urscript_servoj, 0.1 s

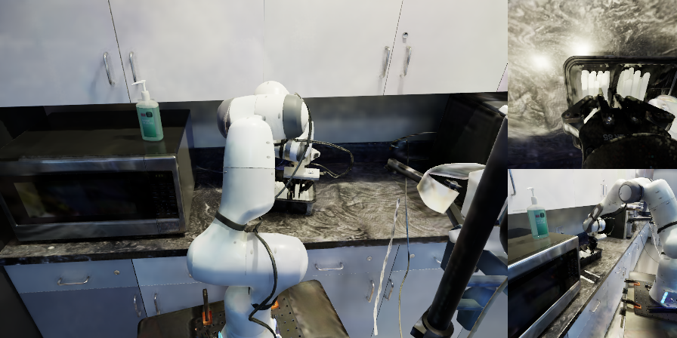R joints -18 30 -16 -108 13 139 -20, 537 -350 54, 3 -1 -100, 39 92 0, 18. Camera -465 112 818, 83 -23 -50, -26 -96 0
servoj([-0.3078, 0.5303, -0.2878, -1.8892, 0.2301, 2.4238, -0.3439])
rq_move(201)

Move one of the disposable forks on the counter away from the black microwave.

servoj([-0.3091, 0.5359, -0.2865, -1.8805, 0.2305, 2.4240, -0.3447])
rq_move(199)
